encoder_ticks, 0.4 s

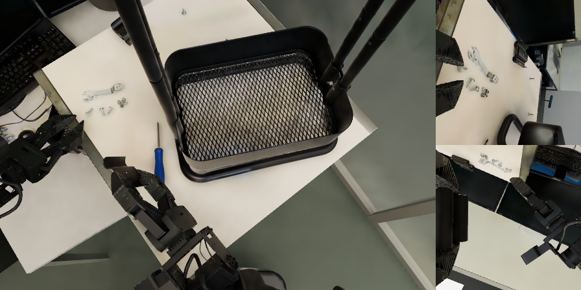R joints -12 -19 65 -128 109 16 33, 369 172 164, 74 67 0, -27 30 91, 70. L joints -29 91 -61 -109 73 -11 -7, 507 329 34, 78 -48 -40, -53 -85 -1, 22. Camera 226 -4 806, 29 1 -96, 2 -100 0
1907,1828,2789,588,3285,2229,2428,70,1719,3081,1358,809,2874,1925,1966,22

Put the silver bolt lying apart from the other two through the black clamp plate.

1919,1831,2790,592,3250,2256,2410,59,1719,3081,1358,809,2874,1925,1966,22
